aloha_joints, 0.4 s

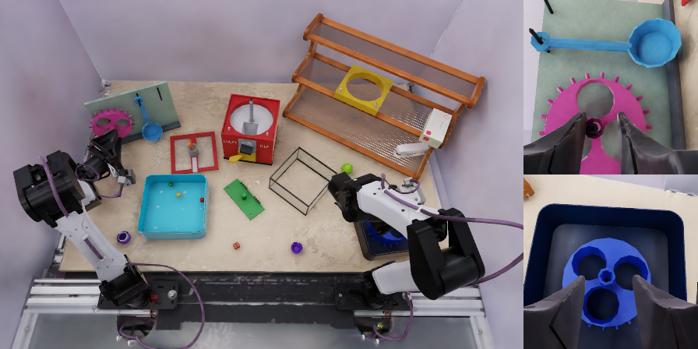R joints 21 80 39 -66 63 109, 197 -374 99, 20 -88 -44, -98 -22 1, 46. L joints 34 119 42 68 71 94, 434 417 113, 79 -61 -5, -10 -4 -99, 31. Camera -155 3 963, 48 -2 -88, 0 -100 2
[0.594, 2.080, 0.731, 1.187, 1.244, 1.641, 0.34, 0.373, 1.401, 0.682, -1.145, 1.094, 1.901, 0.52]

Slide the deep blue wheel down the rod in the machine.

[0.619, 2.006, 0.616, 1.240, 1.260, 1.647, 0.33, 0.333, 1.420, 0.599, -0.935, 1.118, 1.789, 0.53]
